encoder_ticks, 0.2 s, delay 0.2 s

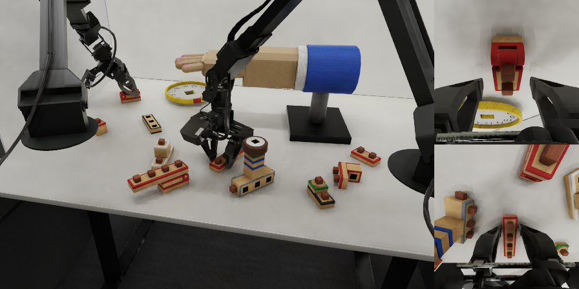R joints 56 35 13 -1 42 -96, 227 57 21, 0 0 -100, 43 90 0, 41. L joints 23 51 -20 145 -57 97, 547 421 41, 30 -41 -86, 82 57 1, 55. Camera -451 -73 476, 84 17 -52, 20 -98 0
2688,2442,2199,2036,2527,952,41,2314,2630,1818,3696,1395,3148,55

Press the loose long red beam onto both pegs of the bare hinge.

2687,2444,2199,2037,2527,952,0,2311,2645,1819,3692,1396,3153,16
